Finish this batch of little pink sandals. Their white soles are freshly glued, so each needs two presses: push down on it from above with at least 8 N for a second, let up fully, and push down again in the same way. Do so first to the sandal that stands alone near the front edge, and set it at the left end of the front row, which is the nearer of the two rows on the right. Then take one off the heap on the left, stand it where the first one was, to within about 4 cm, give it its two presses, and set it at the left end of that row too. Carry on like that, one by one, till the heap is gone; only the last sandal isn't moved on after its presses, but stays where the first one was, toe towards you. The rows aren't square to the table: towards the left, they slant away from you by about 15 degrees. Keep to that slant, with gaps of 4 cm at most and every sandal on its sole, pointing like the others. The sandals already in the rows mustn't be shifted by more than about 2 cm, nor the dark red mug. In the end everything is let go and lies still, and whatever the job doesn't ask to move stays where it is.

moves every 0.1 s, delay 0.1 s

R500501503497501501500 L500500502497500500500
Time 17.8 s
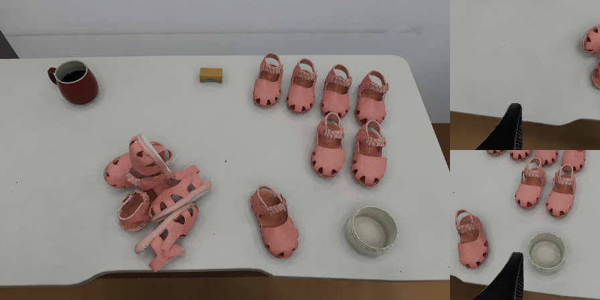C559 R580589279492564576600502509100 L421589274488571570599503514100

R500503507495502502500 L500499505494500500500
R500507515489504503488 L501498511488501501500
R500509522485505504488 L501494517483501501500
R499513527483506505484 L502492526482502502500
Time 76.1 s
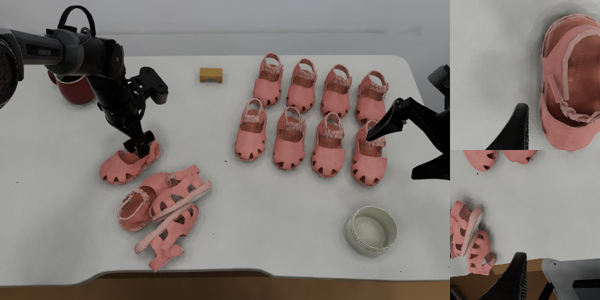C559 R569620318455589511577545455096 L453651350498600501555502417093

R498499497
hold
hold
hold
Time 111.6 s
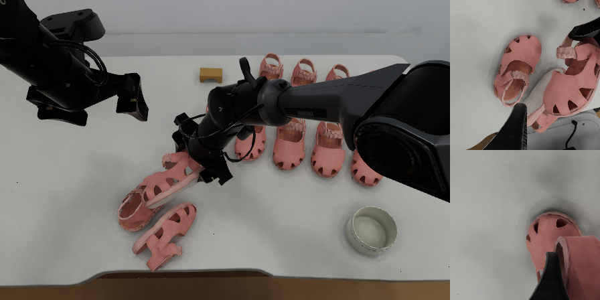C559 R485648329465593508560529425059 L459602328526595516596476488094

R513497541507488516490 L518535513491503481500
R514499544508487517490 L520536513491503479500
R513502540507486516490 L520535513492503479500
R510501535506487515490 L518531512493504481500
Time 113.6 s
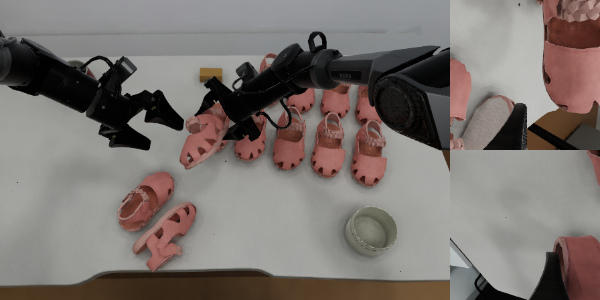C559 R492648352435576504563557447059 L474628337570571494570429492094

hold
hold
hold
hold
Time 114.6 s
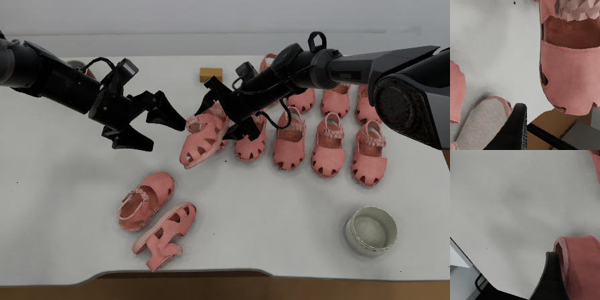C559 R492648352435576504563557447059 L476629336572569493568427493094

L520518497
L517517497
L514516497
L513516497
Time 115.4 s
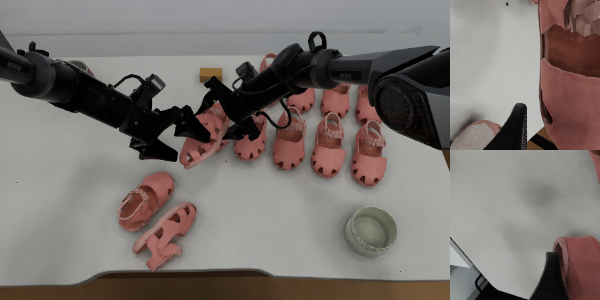C559 R492648352435576504563557447059 L486637336573568492567427492094

L507510498
L507509498
L506508499
L504506499
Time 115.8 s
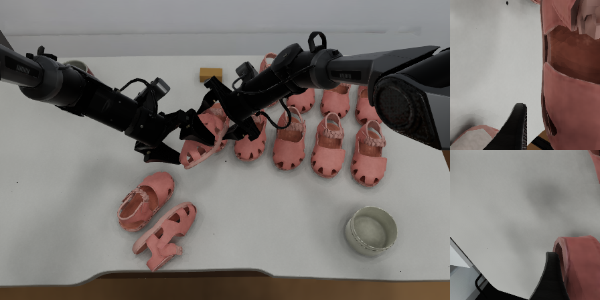C559 R492648352435576504563557447059 L487639335573568492567427493094

L503505499
L502504500501500501460
L502504500501500501460
L501504500501500501460
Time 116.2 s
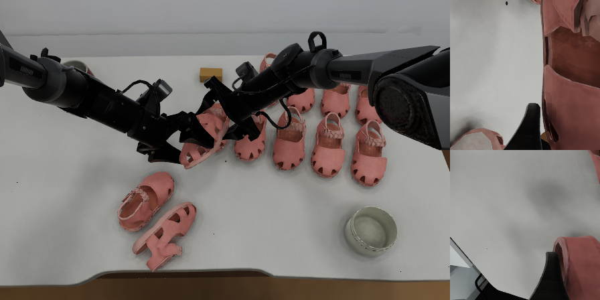C559 R492648352435576504563557447059 L488640335573568492567426493072

L501503500501500501460
L501503499501500502460
L501502499501500502460
L500502499501500501460
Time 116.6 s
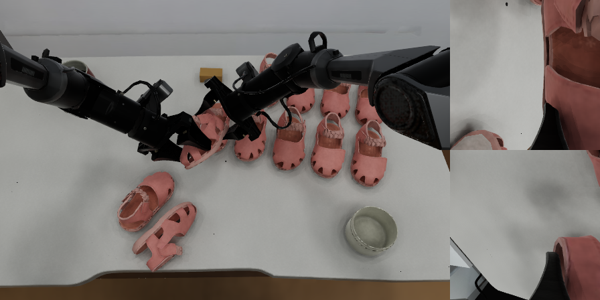C559 R492648352435576504563557447059 L488640335573568492567426492060

L500502499
L500502499
hold
hold
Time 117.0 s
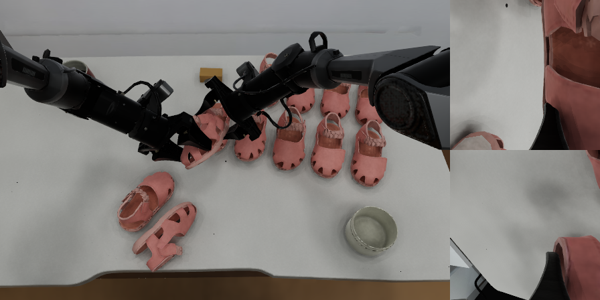C559 R492648352435576504563557448059 L489641335573568493567427492060

hold
hold
R500499500500501500526
R500499500500501500526
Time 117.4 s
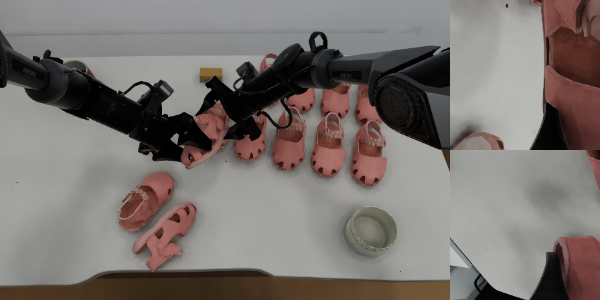C559 R492648352435576504563557447061 L489641335573568493568427492060

R500499500500501500521
L500498499
L500497499
L501497499
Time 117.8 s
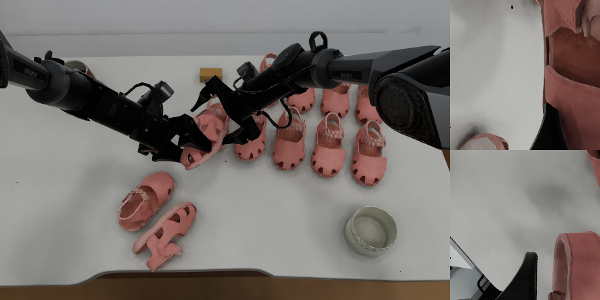C559 R492648352435576504562557446083 L488642335572569494569428491060

L501497499
R504497500 L501497499
R508493500 L500498500
R516483500
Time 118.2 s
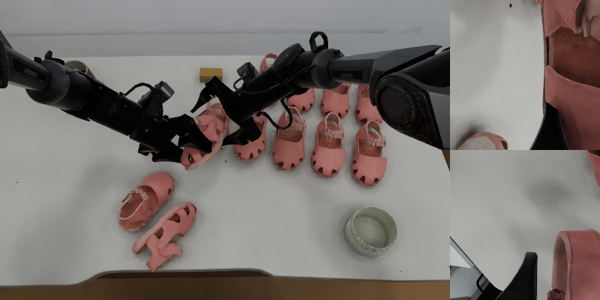C559 R492647351435576504563557446083 L489641335572569493568428491060

R523476500
R530472500
R533471498
R535476492500497498500
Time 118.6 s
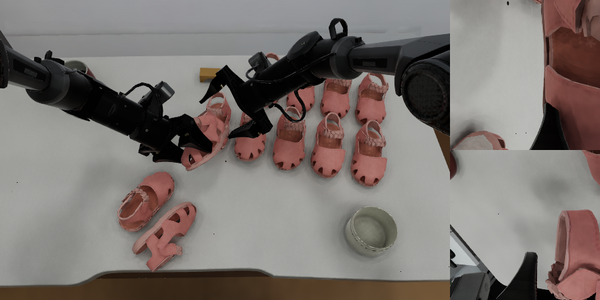C559 R498639352434575506561558446083 L489641335573568493568427492060

R537482487500496496500
R539489481500495495500 L503502498501501503490
R541493478500494494500 L506503495502502505490
R541495477500494494505 L511508491505505511490
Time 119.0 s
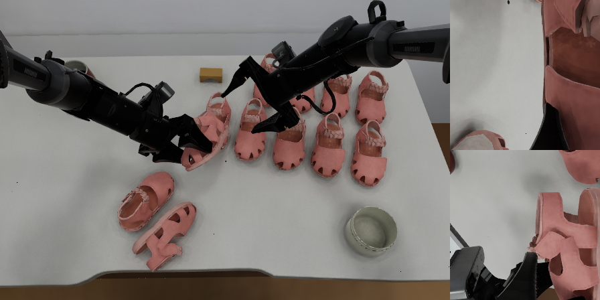C559 R510632348436577505564556448083 L489641334572569492568428492060

R541495477500495494505 L517511486508507516490
R541495477500495495500 L520514482511508519490
R542495477500495495500 L521516480512509520490
R542495477500495495500 L521517481514509519490
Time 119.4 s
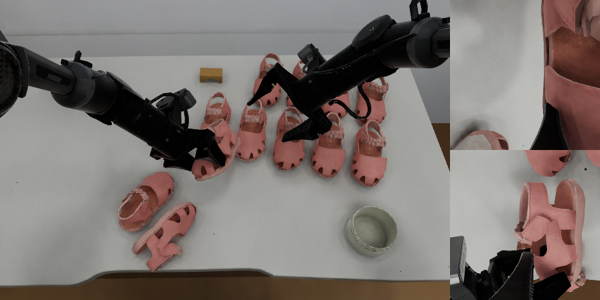C559 R523629341441580503569553451088 L495645329559580492578440480060

R541495477500496495500 L521516482516509518490
R541496477500496495505 L521516482518509516490
R541496476500497495505 L522515483519510515490
R541495476501497495500 L523515483520510513490
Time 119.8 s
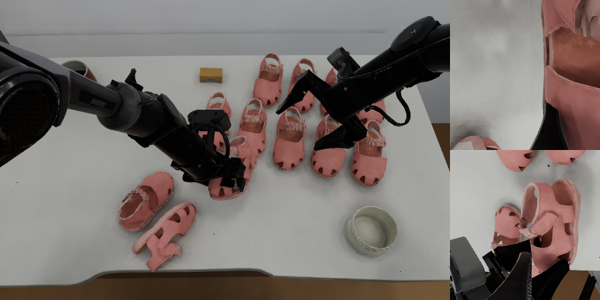C559 R536626335444583503573551454091 L503650321542591498583460462060

R541495476501497496500 L524515484521510511490
R541495476501498496500 L523517483522510509490
R540495476501499496500 L523519482523510508490
R540495475501499496500 L524519481522511505490
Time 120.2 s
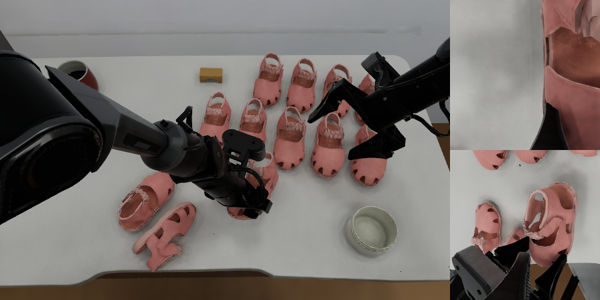C559 R548624328448585506575549455092 L512655314532594512580480443060

R538496476501500496500 L524518482521511503490
R527498482500499497500 L516512489516507501490
R523498484499500497500 L513512494512505499490
R522498485499500497500 L511512498510504498490
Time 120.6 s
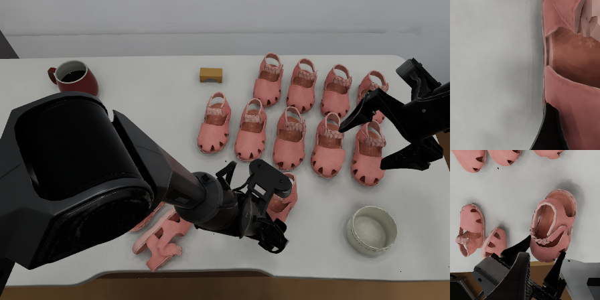C559 R559621323451587509576548456092 L519661307530592525573495432060

R522498485500500497505 L510512499509503498490
R518500487499499498505 L510509499508503498490
R513501489 L508508501506501498490
R510501491499499499500 L506507504505500497490
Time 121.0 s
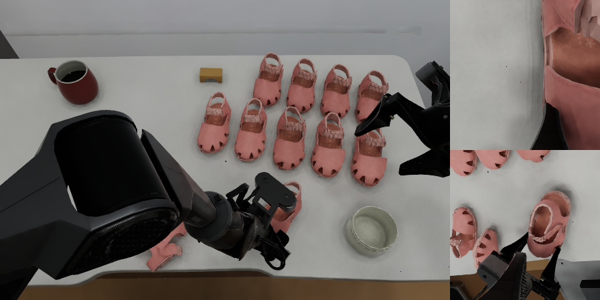C559 R565620320453588511576546455096 L520665306531591529570499429060

R508501491 L506506505504500497490
R508501492 L507505505504500497490
R508501493 L507505506504500497490
R506501494 L507503505504500497490
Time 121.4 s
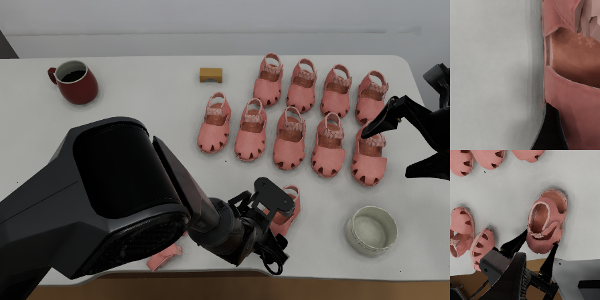C559 R567620319453588512576547455096 L520668305531590530570500429060

R504501494 L506504504504500498490
R503502495 L505506503503500498490
R502502495 L504505503503500499490
R502502495 L503503502
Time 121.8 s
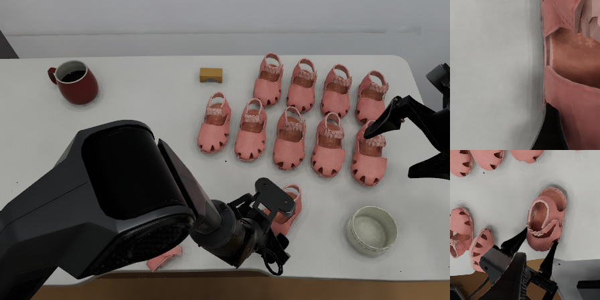C559 R568620319454588512577547456096 L521669306532589532570500429060

R502502495 L503503502502501499524
R502502496 L503502502502501499524
R501501497 L503502502502500499519
R501501498 L504500503
